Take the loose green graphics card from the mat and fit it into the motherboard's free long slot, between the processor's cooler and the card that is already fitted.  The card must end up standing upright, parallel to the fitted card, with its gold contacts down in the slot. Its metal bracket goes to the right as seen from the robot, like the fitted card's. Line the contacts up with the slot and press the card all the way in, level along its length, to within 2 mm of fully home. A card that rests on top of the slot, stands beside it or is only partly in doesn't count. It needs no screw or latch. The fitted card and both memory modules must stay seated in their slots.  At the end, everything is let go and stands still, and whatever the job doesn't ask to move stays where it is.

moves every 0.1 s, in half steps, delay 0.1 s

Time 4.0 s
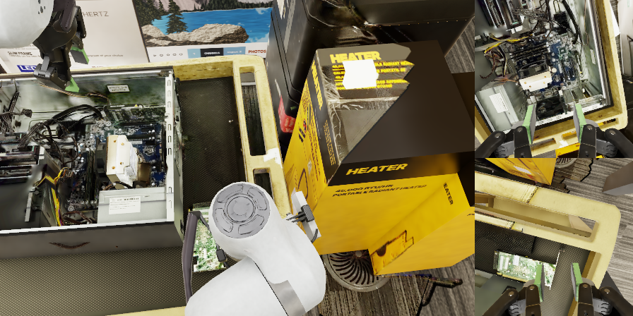C564 R507708299508599510535507407035e560584208 L430654366495600506517495598048e436574242

R455550491487524513500 L506498549492478495500
R460540493489522511500e477490564 L507498541494482498496
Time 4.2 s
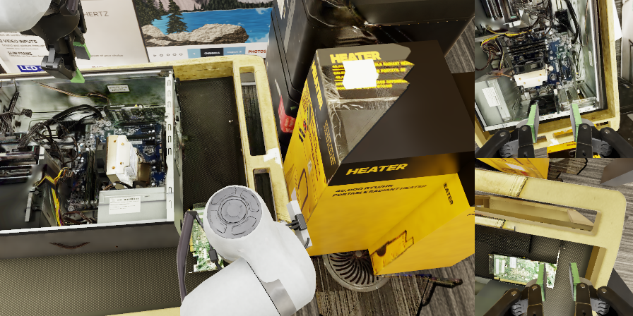C564 R504714298507600507528505404032e557583214 L431655370497600504510497599044e434575248

R464534495491520511500e478494550 L506496533494484498500
R468534496493518510500 L508494531494484500500
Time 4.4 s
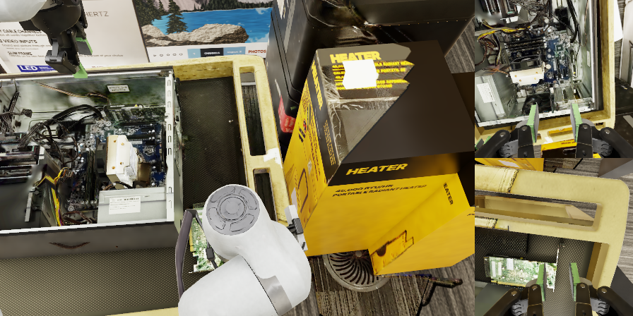C564 R502717298505600505524503403032e555582218 L431655372498600503505498600042e432577251

R474530496495516508500 L508494527494486500500
R478524496495514508500 L508496527496488502500
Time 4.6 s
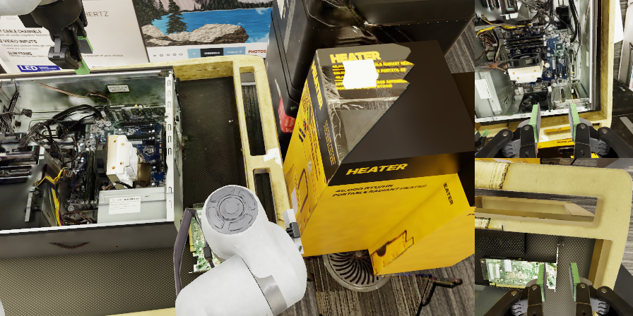C564 R501719298504600504520503402032e553582220 L432655374499600502501498600039e431577253

R478520496495512508500 L506496525496490502500
R478518496495512508500 L504498522496490502500
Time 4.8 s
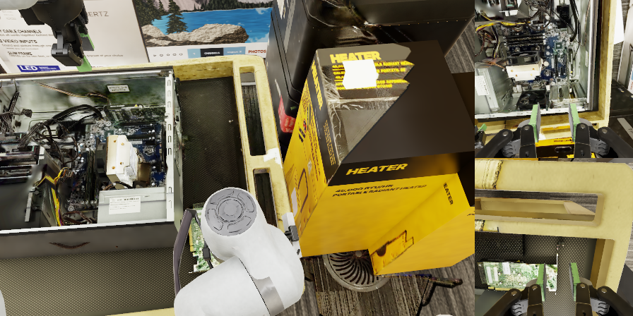C564 R500722297504600503518503402032e551583221 L432655375500600501499499600039e431578255

R478516496493510508500 L504496520496490502500
R478516498493510508500 L504496520496492502500
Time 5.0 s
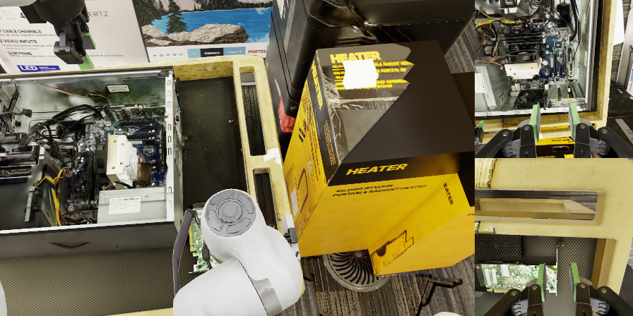C564 R500723297503600503516502401032e550583222 L433655376500600500496500600039e430579256

R480510498495510508500 L503496516496494502500
R482504499496508506500 L501496512
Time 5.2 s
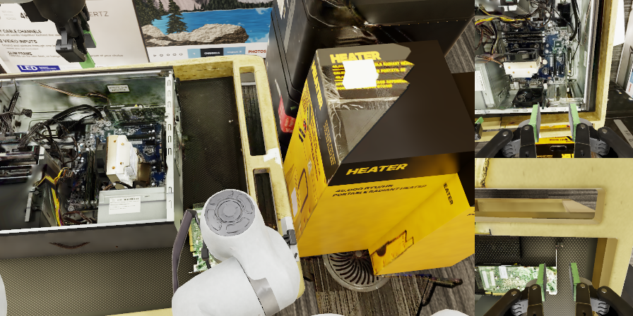C564 R499725297503600502514502401032e549584223 L433656377501600500495500600039e430579258

R484500499498506506500 L499496510
R484498497498504506500 L499494508
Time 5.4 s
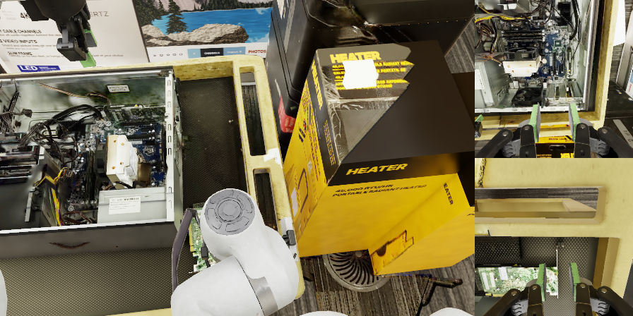C564 R499725297503600502513501401032e548584224 L433656378501600499494501600039e429580258

R486498497498504506500 L500494506
R486498497498504506500 L500494506
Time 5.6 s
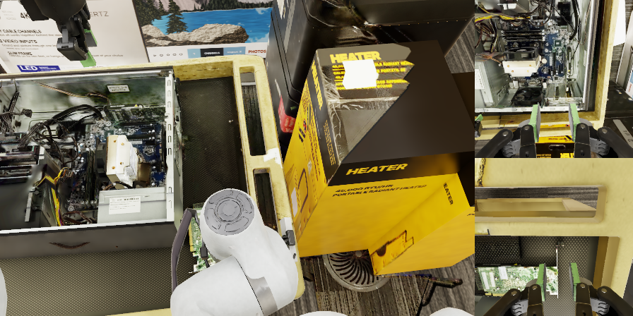C564 R499725297503600502513501401032e548584224 L433656378501600499494501600039e429580259

R488498499498504506500 L500494506
R492498499 L500498506
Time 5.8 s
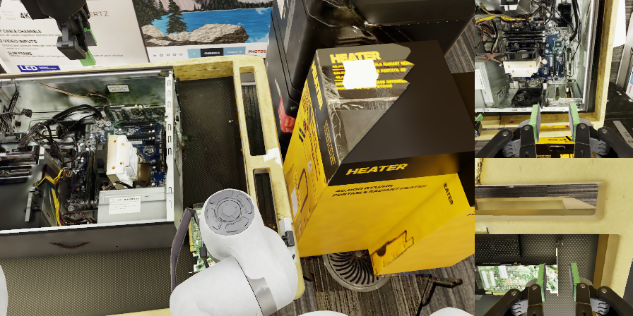C564 R498725297502600502512501401032e549584224 L433655378500600499493501600039e429580259

R496498500
hold
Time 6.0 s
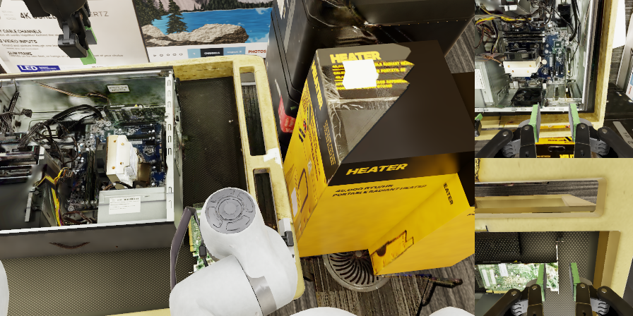C564 R497725297500600501511501401032e549583225 L434655379500600498493502600039e429580260

hold
hold
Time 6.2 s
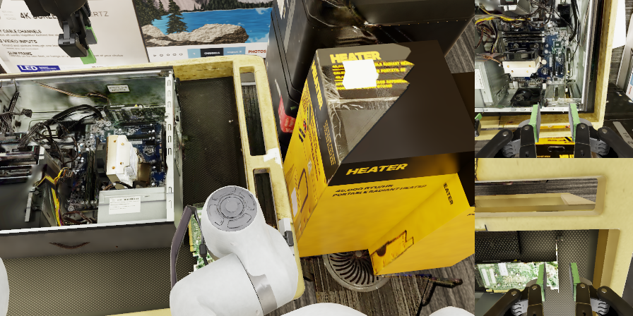C564 R497725297499600500511500401032e549583226 L433655379500600498493502600039e429581260

hold
hold
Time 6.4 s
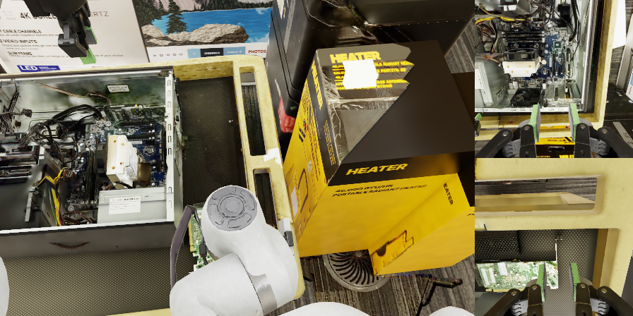C564 R497725297499600500511500401032e550583226 L433655379500600498493502600039e429581260

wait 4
R504524502
R504542502
R506548504
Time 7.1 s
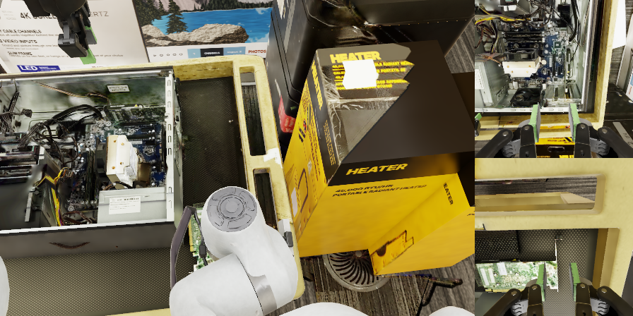C564 R496726296499600500511500401032e549583227 L433655379500600498493502600039e429581260

R509548509
R509544515502496496500
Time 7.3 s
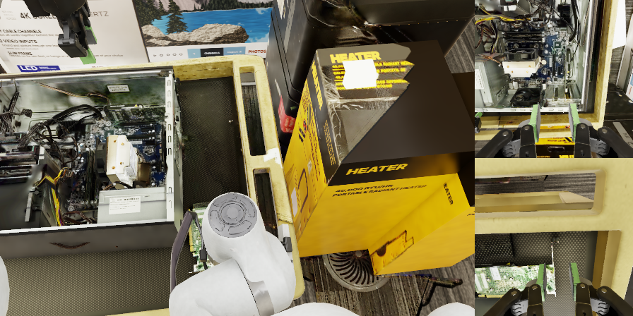C564 R496729295498600499510499401032e547584228 L433655379500600498493502600039e429581260

R507540517502496494500
R505532518504496494500
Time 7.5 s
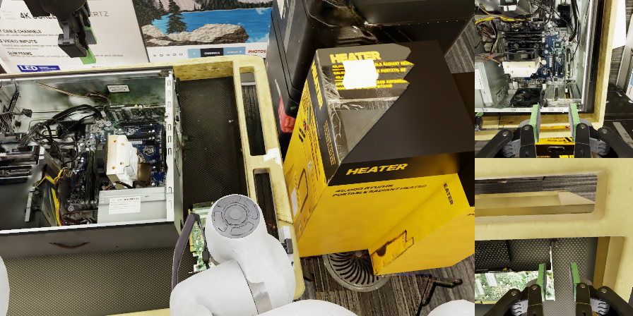C564 R497732295498600498510499401032e545584229 L433655379500600498493502600039e429581260

R502530520504496494500
R500528520506496494500
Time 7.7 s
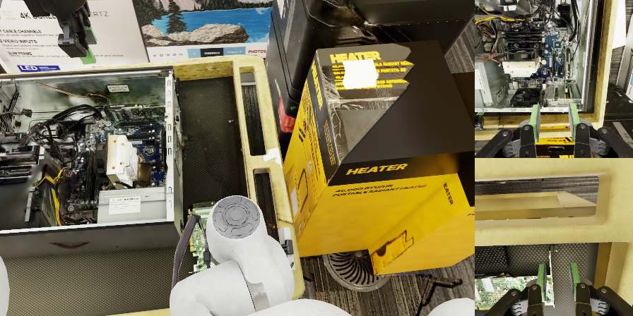C564 R497734295498600498510498401032e544585230 L433655379500600498493502600039e429581260

R501528518504496494500
R501530518504496494500
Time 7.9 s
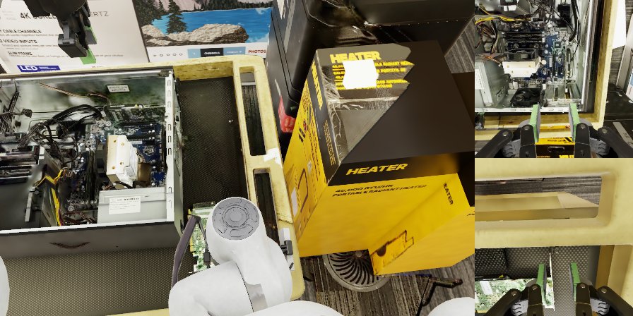C564 R497735295499600498510498401032e542586230 L433655379500600498493502600039e429581260

R500528520504496496500
R500522520504498496500
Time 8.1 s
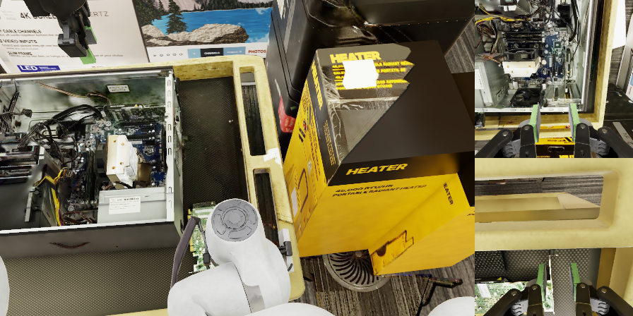C564 R497736295499600498510498401032e541587229 L433655379500600498493502600039e429581260

R500516520504498496500
R501512518504496496500
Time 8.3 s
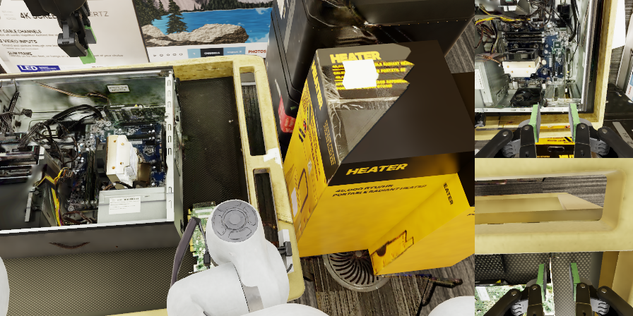C564 R498737295499600499510499401032e540588229 L433655379500600498493502600039e429581260

R499510516504496496500
R499510516504496496500
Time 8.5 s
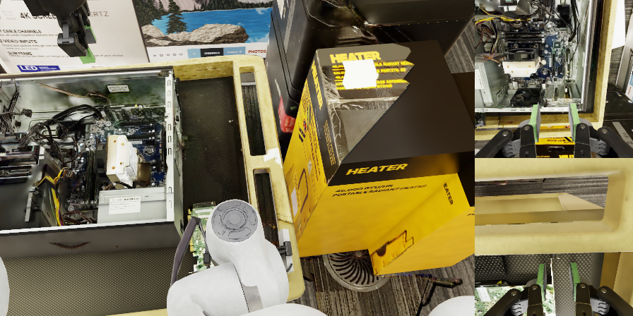C564 R498738295499600499510499401032e540588229 L433655379500600498493501600039e429581260

R499510514
R501508512
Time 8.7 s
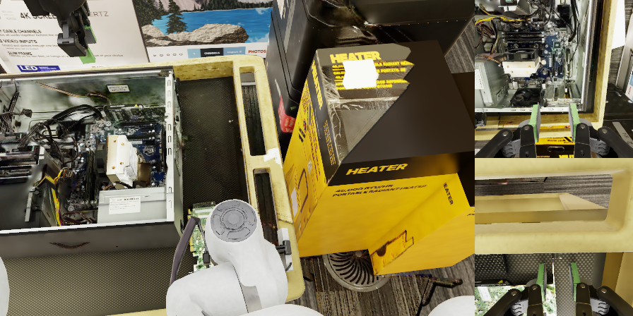C564 R497738296500600500511500401032e539589229 L433655379500600498493501600039e429581260

R502506506
hold
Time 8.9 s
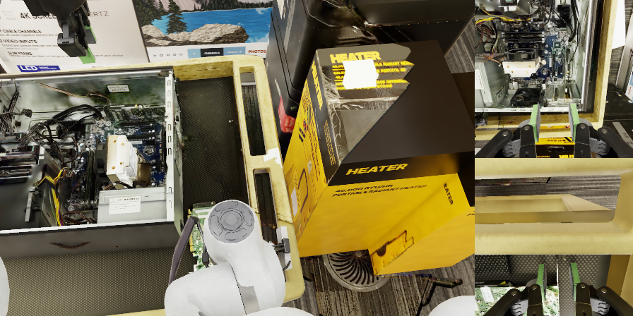C564 R497739297501600501512501401032e537590228 L433655379500600498493502600039e429581260

hold
R498498494
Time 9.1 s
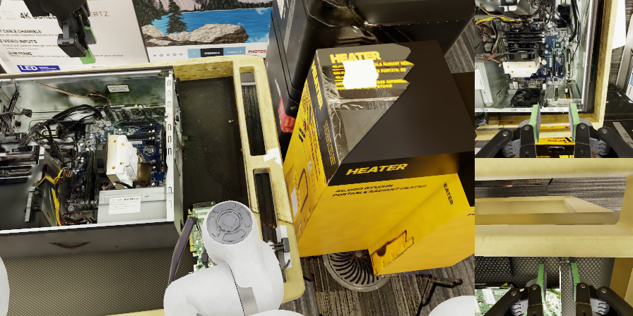C564 R498739298502600502512502401032e536591227 L433655379500600498493502600039e429581260

R498496494
R498496494
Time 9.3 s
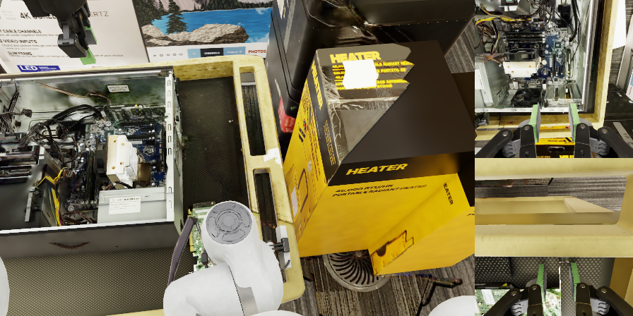C564 R498739298502600502512502401032e536591227 L433655379500600498493502600039e429581260

R498496496
R498496496
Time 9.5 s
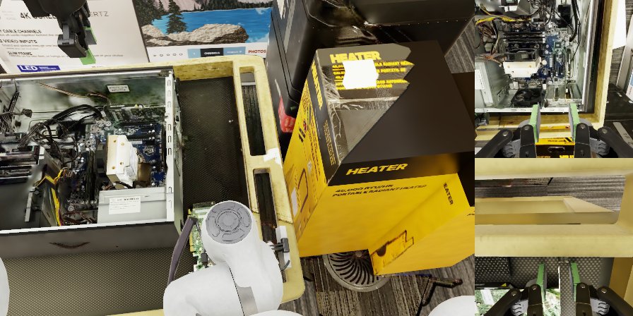C564 R498739298502600501512501401032e536591227 L433655379500600498493502600039e429580260

R498496496
R500496496
R500496496
R500496496498500502467
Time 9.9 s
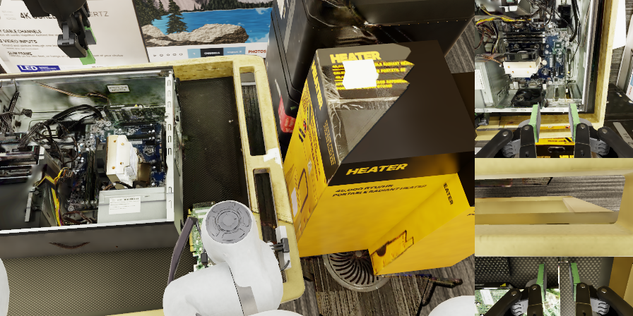C564 R498739298502600501512501401032e536591227 L433655379499600498493502600039e429580260

R500496496498500502467
R500496496498500502468
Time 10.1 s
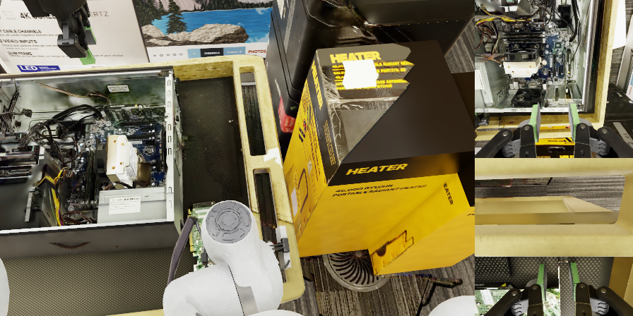C564 R498739298502600501512501401024e536591227 L433655379499600498493502600039e429580260

R498496496498500502482
R498496496
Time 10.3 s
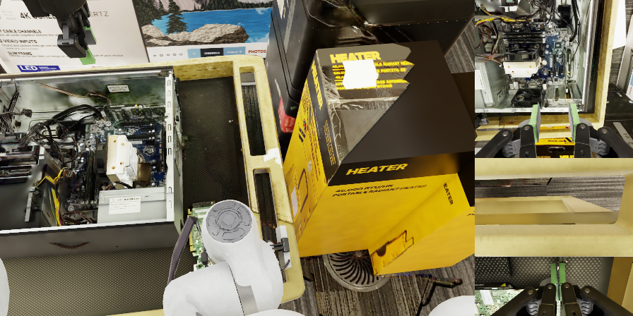C564 R498739298502600501512501401002e536591227 L433655379499600498493502600039e429580260

R500496498
hold
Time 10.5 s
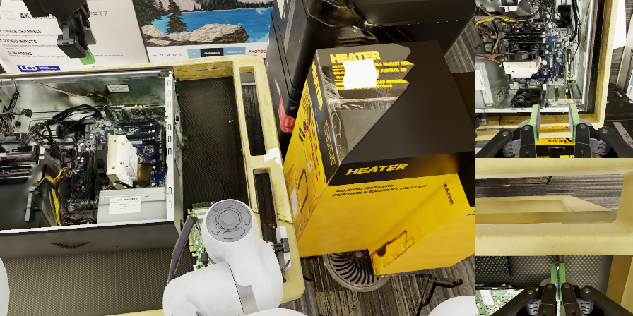C564 R497739297501600500512500401002e537591228 L433655379499600498493502600039e429580260

hold
hold
